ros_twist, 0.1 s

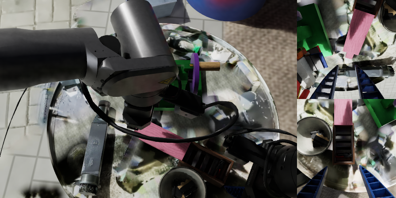R 277 -153 79, 17 37 -91, 90 -43 0, 72. L 389 57 120, 1 3 -100, -99 15 -1, 37. Camera 126 34 797, 41 1 -91, 3 -100 0

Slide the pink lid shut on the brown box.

right_twist: {linear: {x: 0.000, y: 0.000, z: 0.000}, angular: {x: 0.00, y: 0.00, z: 0.00}}
right_gripper: {position: 0.072}
left_twist: {linear: {x: -0.004, y: 0.005, z: -0.012}, angular: {x: 0.04, y: 0.03, z: -0.05}}
left_gripper: {position: 0.037}
